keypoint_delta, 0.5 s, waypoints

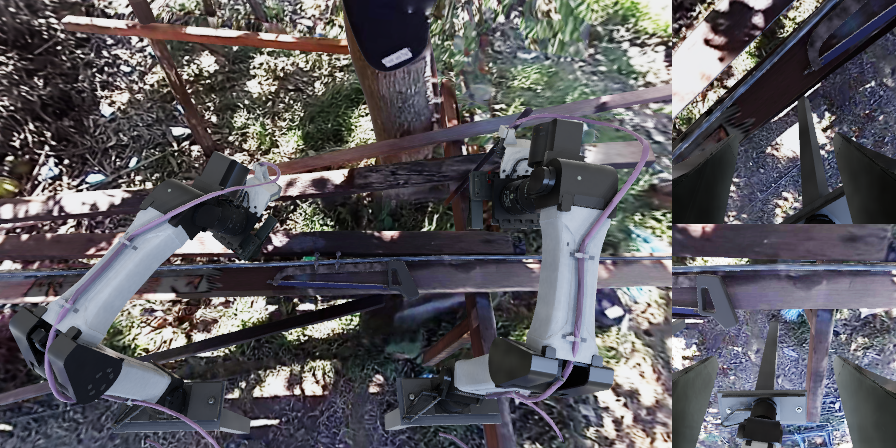R 321 578 377, -1 87 50, 100 0 1, 87. L -178 677 380, 26 89 37, 78 4 -63, 71. Camera 1648, 2 84 54, 100 -3 0

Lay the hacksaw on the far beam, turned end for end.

L670583542480506420579503473
